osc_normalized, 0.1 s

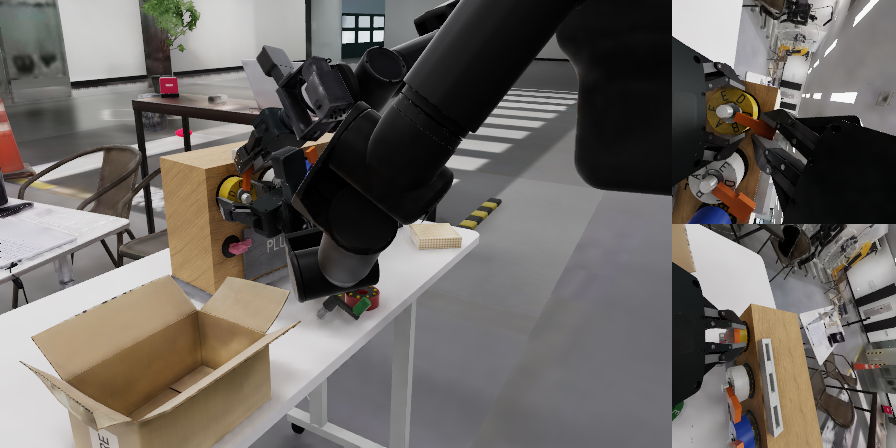R 552 98 275, 75 6 -66, -9 -98 -20, 22. L 573 109 215, 99 -8 10, -9 -97 22, 66. Camera -128 780 500, 55 -76 -33, -81 -58 0

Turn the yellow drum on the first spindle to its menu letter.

[0.001, -0.001, -0.005, 0.000, 0.000, 0.000, 1.00, 0.000, 0.000, 0.000, 0.000, 0.000, 0.000, 0.53]
